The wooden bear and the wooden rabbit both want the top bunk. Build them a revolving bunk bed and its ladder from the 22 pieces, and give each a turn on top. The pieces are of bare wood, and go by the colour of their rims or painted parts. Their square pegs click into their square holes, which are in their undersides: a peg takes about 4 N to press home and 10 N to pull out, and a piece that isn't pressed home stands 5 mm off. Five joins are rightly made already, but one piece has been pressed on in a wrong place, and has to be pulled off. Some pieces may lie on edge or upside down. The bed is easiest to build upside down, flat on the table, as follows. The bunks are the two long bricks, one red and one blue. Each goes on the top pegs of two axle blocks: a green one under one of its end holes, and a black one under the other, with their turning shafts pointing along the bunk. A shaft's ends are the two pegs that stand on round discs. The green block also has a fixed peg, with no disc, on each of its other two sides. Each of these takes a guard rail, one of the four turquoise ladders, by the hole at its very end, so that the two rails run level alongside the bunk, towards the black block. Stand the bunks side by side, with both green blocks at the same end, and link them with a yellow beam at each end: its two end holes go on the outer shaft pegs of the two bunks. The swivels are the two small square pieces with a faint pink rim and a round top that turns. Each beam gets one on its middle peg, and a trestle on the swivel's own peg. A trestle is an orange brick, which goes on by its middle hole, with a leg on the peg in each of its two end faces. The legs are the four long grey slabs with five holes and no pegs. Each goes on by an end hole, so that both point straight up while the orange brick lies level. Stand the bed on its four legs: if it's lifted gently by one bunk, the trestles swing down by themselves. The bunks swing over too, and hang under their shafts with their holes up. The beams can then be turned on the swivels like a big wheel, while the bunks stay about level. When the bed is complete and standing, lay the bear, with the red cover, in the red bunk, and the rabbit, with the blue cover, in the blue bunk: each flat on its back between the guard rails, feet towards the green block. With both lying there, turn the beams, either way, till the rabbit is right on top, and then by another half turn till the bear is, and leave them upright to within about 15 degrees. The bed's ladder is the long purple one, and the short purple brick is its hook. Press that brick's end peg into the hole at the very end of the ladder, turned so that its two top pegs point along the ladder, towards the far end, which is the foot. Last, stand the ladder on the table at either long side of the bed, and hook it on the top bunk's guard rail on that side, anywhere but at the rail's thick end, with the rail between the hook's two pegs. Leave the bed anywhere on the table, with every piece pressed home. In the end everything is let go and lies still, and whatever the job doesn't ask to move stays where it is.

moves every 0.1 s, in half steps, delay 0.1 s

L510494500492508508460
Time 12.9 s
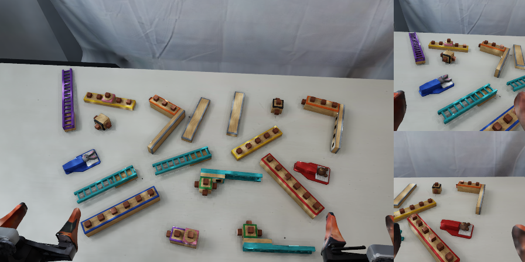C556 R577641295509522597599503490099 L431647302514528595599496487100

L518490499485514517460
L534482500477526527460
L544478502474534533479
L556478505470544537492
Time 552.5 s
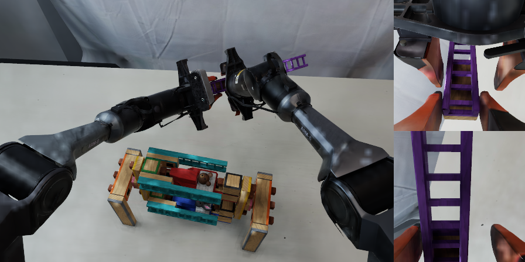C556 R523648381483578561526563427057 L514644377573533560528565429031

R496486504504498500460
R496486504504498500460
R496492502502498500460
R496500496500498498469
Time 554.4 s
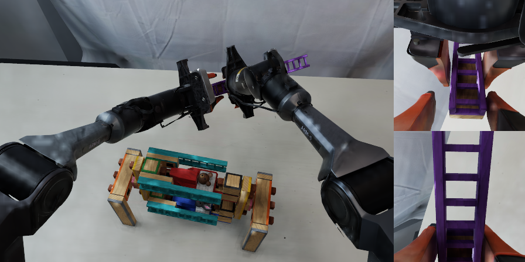C556 R523646382484577562528564428031 L514644377573533560530564429045

L473488477
L458468464508508504500
L450450458516514505500
L462424468535526514500
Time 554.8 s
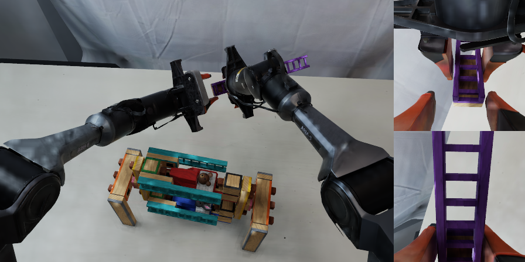C556 R523646382484577562527564428031 L509640374573532561528566431045

L481412479547534522500
L493422486556540531500
L498432492558540535500
R496476500502488494490 L494462492558540539491
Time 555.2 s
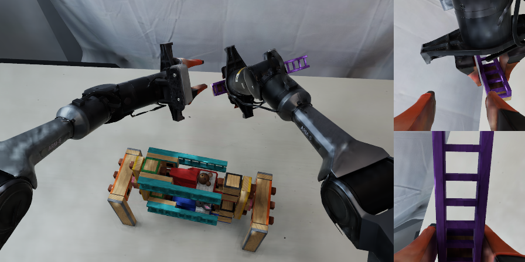C556 R523646382484576562527564428031 L505625372580526555505587451045

R494454500503474484490 L490486492556540541491
R490438492505456472490 L486518491554540542500
R487438485504444464490 L484544493552540542500
R487452477504436460490 L484570493550540538500
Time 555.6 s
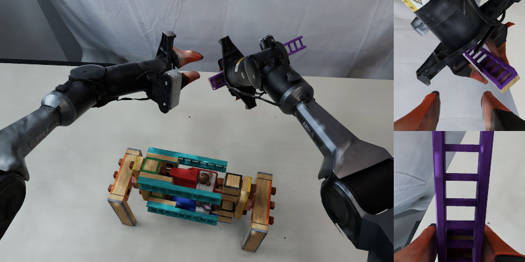C556 R520637383480576562548563439031 L502622372584528546477596483036

R489464472504432460490 L484584491550538534500
R489484470504430462490 L485580489543536528500
R489494470504430462490 L487578487539532522500
R487508471506430464490 L491568486529526515500
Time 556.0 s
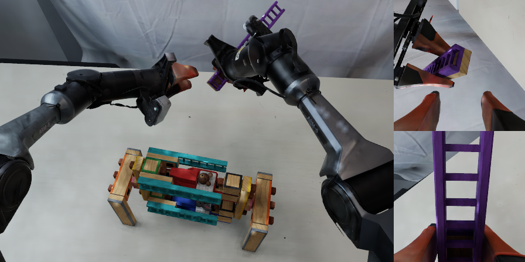C556 R518632380474578557576553462031 L499631371587531538462592512036

R485518471506428466490 L493560486525522511500
R485536471507428470490 L498550490518516507500
R486554467505428470490 L500542492514514503500
R488574465505430472490 L508534496508510502500
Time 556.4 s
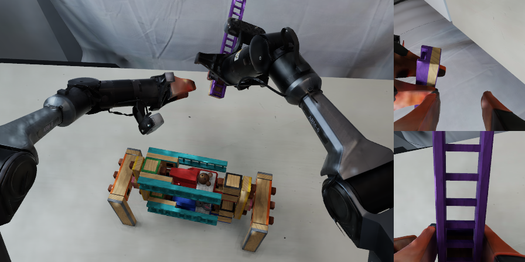C556 R514636375466581548593537504031 L498639370589532533458585532036

R488582467507430474490 L514530497502506500500
R493582470507440478490 L512524497
R497576476507448482490 L510516498
R501566480507460488490 L508514496
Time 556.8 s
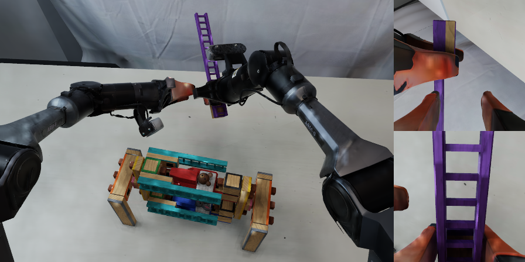C556 R512648370462585537589523539031 L498641371589531533458584535036

R503558482506468492490 L508512496
R504536490504482496490 L508512496
R504518496500492498490 L508514496
R504508498 L506510496
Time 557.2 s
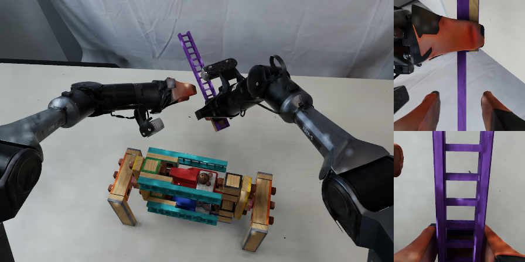C556 R512655367460585534584518552031 L499642370589531532458584535036

R504506498 L504506498
R504506498
R504506498
R504506498
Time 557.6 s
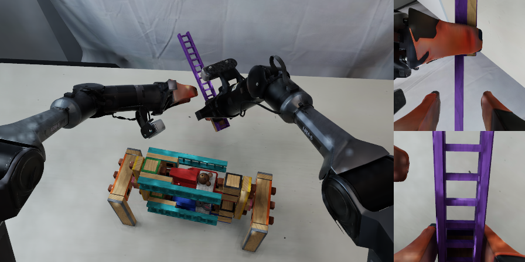C556 R512655367460585534584518552031 L499643370589532532458584534036

R504504498
R502504498
R502504498
hold
hold
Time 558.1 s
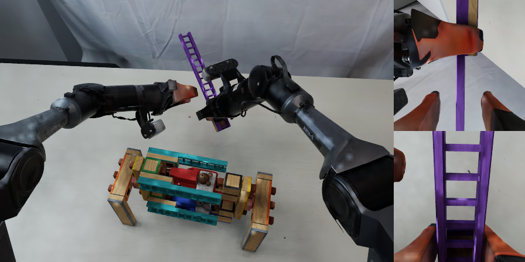C556 R512655367460585533584519552031 L499643370590531531458584534036

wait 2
L516504505498502500500
L529508511
L533510512
L522510509
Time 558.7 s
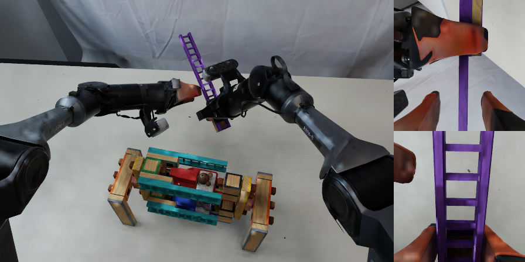C556 R512655367460585533584519551031 L503643371591531529460585534036

L517510511
L513510513
L513510513
L513510513
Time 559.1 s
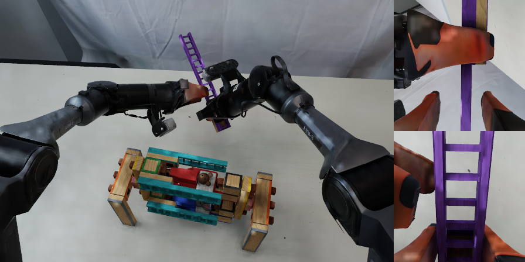C556 R512655367460585533584519552031 L506644371591531529460585535036

L513510513
L509508514
L507508512
L502504510
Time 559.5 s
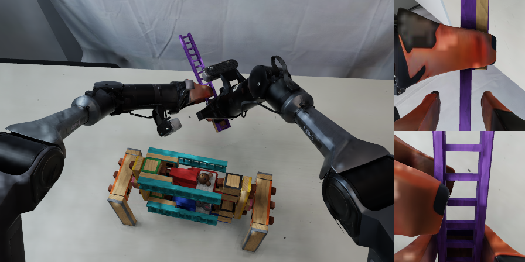C556 R512655367460585533584519552031 L509645372591531529460585534036

L498504510
L496502508
L496502506
L496502506498496502464
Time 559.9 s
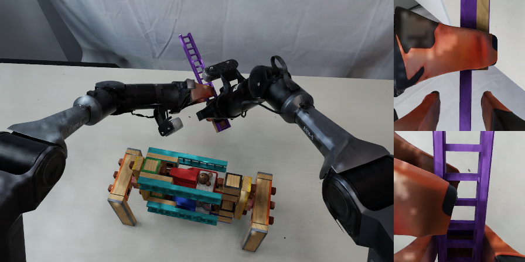C556 R512655367460585533584519552031 L509645373591531529460585534036

L496504506498496502464
L496502504500498502479
L498498502500500502491
L498498502500500502491
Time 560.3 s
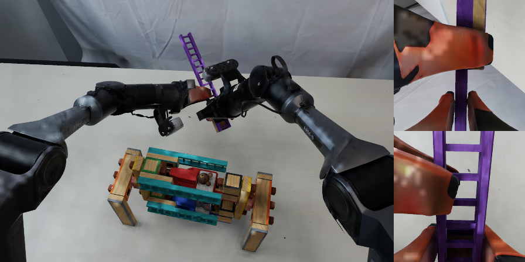C556 R512655367460585533584519551031 L509646373590532529459585533010

L498498502500500502491
hold
hold
hold
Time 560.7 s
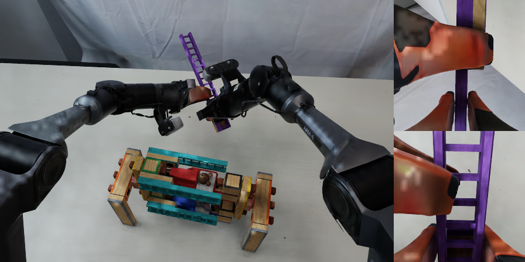C556 R512655367460585533584519551031 L509646373590532529459585533010

hold
L498500502
L498502502
R500502498500498500515
R500502498500498500515 L500500500
R508484492500498500512
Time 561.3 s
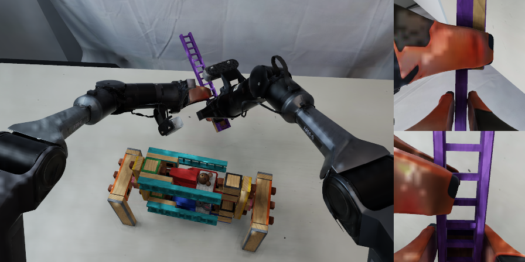C556 R512655367460585533584519552038 L509646373590533530459585533010

R515466487
R551454482492514504500
R585448482486528509500
R619468484477548515500
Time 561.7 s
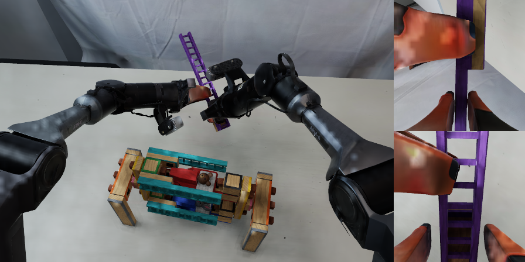C556 R516652365460586531584521550044 L509646374590533530458585533010

R637490486469562519500
R648506487465570524500 L496502498
R633512478463570526500 L498502498
R621512468463570528500 L502502496
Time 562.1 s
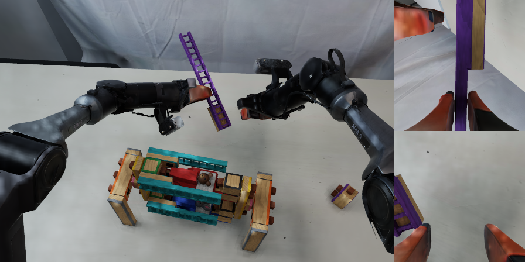C556 R539652363463588529593534516045 L509646374590532530458585533010

R612512463465570528500 L502502496
R606510457467570530500 L502502496
R602510455467570530500 L502502496
R596508451469570529500
